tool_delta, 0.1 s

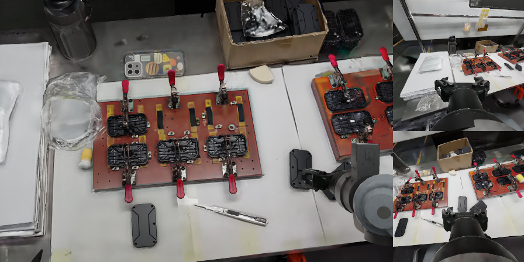R 265 939 347, -8 86 50, 100 9 1, 80. L -328 833 168, 13 58 80, 99 -1 -16, 102. Camera 1063, 0 90 43, 100 0 0

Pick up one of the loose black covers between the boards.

R501499566486481506498
